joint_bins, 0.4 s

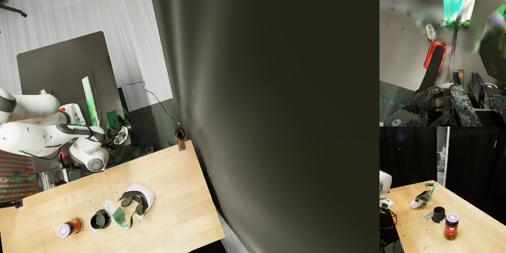R joints 6 13 31 -160 4 145 15, 162 178 20, -46 -14 -88, -31 95 1, 20. Camera 492 629 1258, -23 7 -97, 28 96 0

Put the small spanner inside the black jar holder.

130 132 125 129 126 130 129 58
